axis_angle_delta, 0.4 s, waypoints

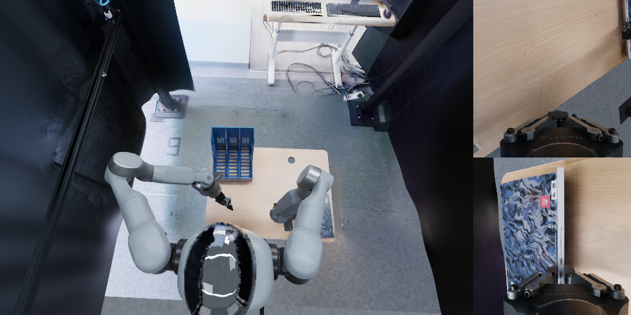R 233 -444 19, 11 -66 -74, 0 75 -67, 9. L 220 5 180, -34 -48 -81, -26 -78 57, 0. Camera 44 -26 1456, 35 2 -94, 5 -100 0

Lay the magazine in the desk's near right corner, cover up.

right position: -0.1 2.1 0.3; rotation: 0.90 -0.11 -0.41 0.5; gripper: 2.2
left position: 0.0 0.0 0.0; rotation: 0.46 -0.88 0.06 0.6
